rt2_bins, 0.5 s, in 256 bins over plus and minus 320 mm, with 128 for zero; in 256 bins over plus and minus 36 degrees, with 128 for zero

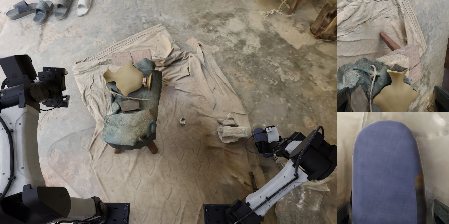R 341 -514 13, 48 10 -87, 23 -97 1, 80. L 416 360 456, 65 1 -76, 76 -6 65, 82. Camera 56 -10 1031, 41 1 -91, 1 -100 0

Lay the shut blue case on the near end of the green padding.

0 126 132 128 139 128 130 151 128 128 128 128 128 128 42
